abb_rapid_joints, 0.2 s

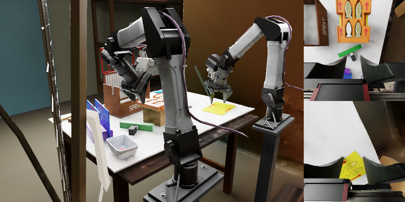R joints -7 93 48 -22 12 25, 310 -368 17, 35 -25 -90, -57 -82 1, 70. L joints -11 104 86 -59 41 71, 350 158 136, 5 -67 -74, -100 -7 0, 47. Camera -345 777 427, 68 -67 -31, -71 -71 -1
T_ROB_R: MoveAbsJ [-7.2,93.1,48.3,-22.4,11.8,25.1], vmax, fine, tool0;
T_ROB_R: g_MoveTo 69.6;
T_ROB_L: MoveAbsJ [-10.5,103.8,85.8,-59.4,40.6,70.5], vmax, fine, tool0;
T_ROB_L: g_MoveTo 47.1;

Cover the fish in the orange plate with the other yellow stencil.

T_ROB_R: MoveAbsJ [-2.3,91.1,45.0,-23.8,12.7,29.5], vmax, fine, tool0;
T_ROB_R: g_MoveTo 70.2;
T_ROB_L: g_MoveTo 46.4;
